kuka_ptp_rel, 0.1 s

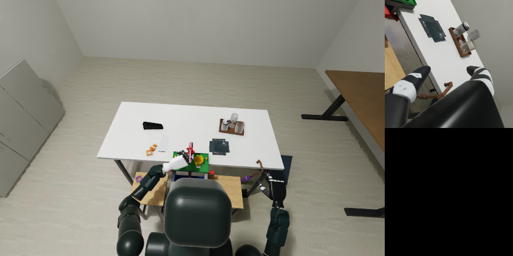R joints 3 -29 -34 -25 -39 -4 14, 393 -379 205, 84 39 -38, 53 -43 73, 50, tips 10 63 189, 26 129 188, 7 87 132, -14 98 127, -34 112 121. L joints -37 25 -29 5 117 -1 47, 502 44 192, 78 -60 -20, -32 -65 69, 39, tips 10 96 186, 0 140 196, 15 94 146, 37 102 140, 57 114 132. Camera -41 1 1134, 62 4 -78, 10 -99 2

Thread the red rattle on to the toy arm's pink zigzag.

R: GRIP(54.3)
L: PTP_REL {A1 -0.14, A2 0.04, A3 0.06, A4 -0.01, A5 -0.10, A6 -0.16, A7 -0.10}
L: GRIP(22.8)
